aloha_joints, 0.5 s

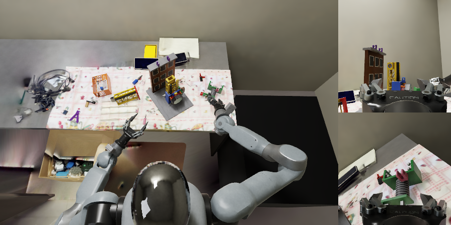R joints 5 30 -66 93 123 22 24, 658 -316 48, 87 0 -50, -29 -82 -50, 83. L joints 72 -51 -15 -101 -38 -26 25, 471 122 149, 73 -65 22, -67 -75 -1, 77. Camera -1 -19 1221, 43 -1 -90, -2 -100 0
[1.260, -0.894, -0.259, -1.756, -0.666, -0.455, 0.429, 0.77, 0.084, 0.519, -1.155, 1.615, 2.139, 0.377, 0.415, 0.82]

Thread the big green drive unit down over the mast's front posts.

[1.260, -0.894, -0.259, -1.756, -0.666, -0.455, 0.429, 0.77, 0.084, 0.543, -1.156, 1.578, 2.148, 0.372, 0.416, 0.48]
